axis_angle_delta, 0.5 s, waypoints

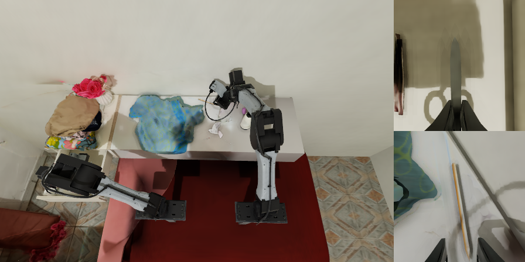R 528 -27 168, 33 52 -78, 88 -48 5, 26. L 166 592 59, 42 -3 -91, -1 -100 3, 8. Camera -106 47 1062, 46 2 -89, 3 -100 -1

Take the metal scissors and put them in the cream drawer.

right gripper: 2.6
left position: -0.5 -1.0 -3.0; rotation: -0.98 -0.08 0.17 3.0; gripper: 0.2
